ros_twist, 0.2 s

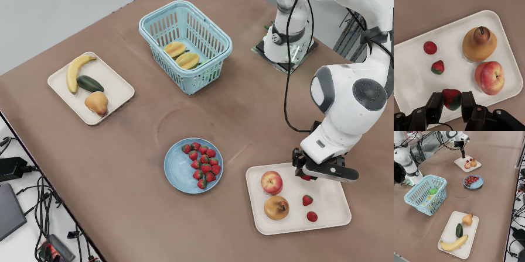R 403 415 122, 12 6 -99, 58 -81 2, 25. Camera 839 410 966, -31 -34 -89, -74 67 0

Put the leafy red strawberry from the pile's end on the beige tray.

twist: {linear: {x: -0.024, y: 0.025, z: -0.085}, angular: {x: -0.10, y: -0.03, z: 0.06}}
gripper: {position: 0.000}
